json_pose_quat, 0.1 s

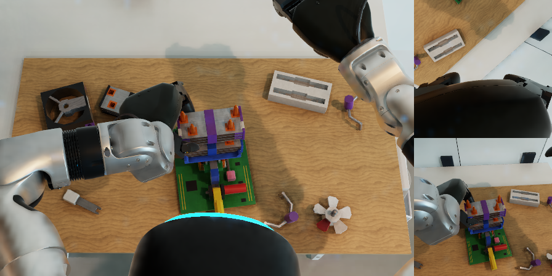R 424 -87 252, 39 25 -89, 46 78 42, 55, tips -32 50 137, -33 114 128, -56 40 57. L 315 58 126, 7 -46 -89, 98 19 -3, 43, tips 5 57 133, 6 108 136, 43 42 57. Camera 0 0 859, 38 4 -92, 9 -100 -1
{"right": {"position": [0.424, -0.087, 0.252], "rotation": [0.156, 0.276, 0.931, 0.180], "gripper": 0.055, "thumb": [-0.032, 0.050, 0.137], "index": [-0.033, 0.114, 0.128], "middle": [-0.056, 0.040, 0.057]}, "left": {"position": [0.315, 0.058, 0.126], "rotation": [0.176, 0.614, 0.753, -0.161], "gripper": 0.043, "thumb": [0.005, 0.057, 0.133], "index": [0.006, 0.108, 0.136], "middle": [0.043, 0.042, 0.057]}}

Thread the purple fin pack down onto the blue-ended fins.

{"right": {"gripper": 0.061}, "left": {"position": [0.312, 0.057, 0.119], "rotation": [0.173, 0.612, 0.753, -0.167], "gripper": 0.000}}
